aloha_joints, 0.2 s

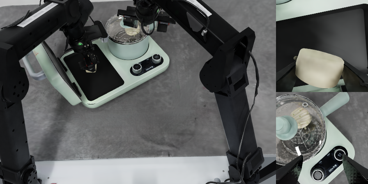R joints 36 124 134 -75 14 45, 436 -56 205, 44 -2 -90, -21 -98 -8, 57. L joints -23 115 102 -70 6 48, 376 137 113, 5 -12 -99, -94 -34 -1, 58. Camera -158 -13 752, 54 -1 -84, -4 -100 -1
[-0.394, 2.007, 1.777, -1.219, 0.105, 0.830, 0.66, 0.622, 2.159, 2.331, -1.316, 0.250, 0.792, 0.66]

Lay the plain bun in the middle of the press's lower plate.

[-0.369, 2.068, 1.787, -1.186, 0.122, 0.936, 0.51, 0.622, 2.159, 2.331, -1.316, 0.250, 0.792, 0.66]
